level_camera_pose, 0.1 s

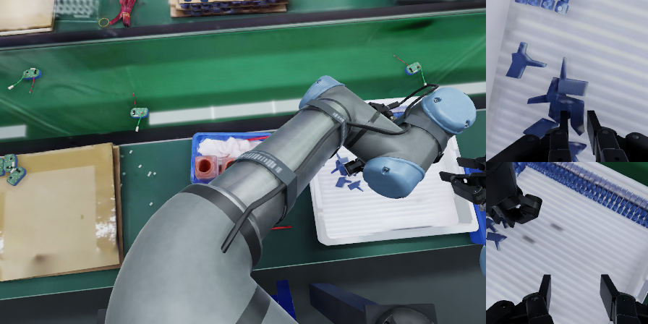R 455 602 159, -29 87 40, 81 0 58, 48. L 288 718 188, -13 99 -5, 91 14 40, 20. Camera 756, 1 96 28, 100 -1 0
R614650290471587540581500558048 L572679297487599495591514540020

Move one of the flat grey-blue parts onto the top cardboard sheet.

R614650290471587540581500559048 L572679297487599495591514540000
